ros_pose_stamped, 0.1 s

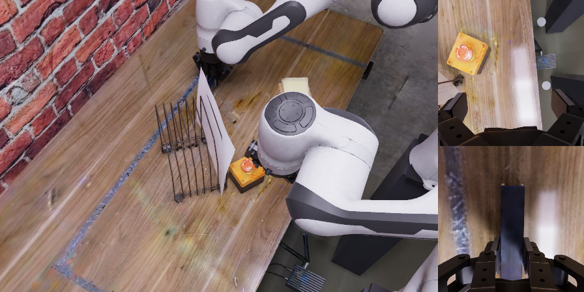R 704 -197 46, 1 0 -100, -100 3 -2, 22. L 359 130 242, 4 -24 -97, -99 8 -6, 85. Camera 273 550 996, 26 -47 -84, -88 -48 0
right_pose: {position: {x: 0.7039, y: -0.1967, z: 0.0460}, orientation: {x: -0.696, y: 0.718, z: -0.006, w: 0.004}}
right_gripper: {position: 0.0218}
left_pose: {position: {x: 0.3594, y: 0.1302, z: 0.2416}, orientation: {x: 0.671, y: -0.731, z: 0.103, w: 0.067}}
left_gripper: {position: 0.0850}

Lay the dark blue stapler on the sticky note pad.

right_pose: {position: {x: 0.6564, y: -0.2021, z: 0.1117}, orientation: {x: -0.726, y: 0.687, z: 0.001, w: -0.002}}
right_gripper: {position: 0.0001}
left_pose: {position: {x: 0.3595, y: 0.1304, z: 0.2415}, orientation: {x: 0.670, y: -0.732, z: 0.103, w: 0.068}}
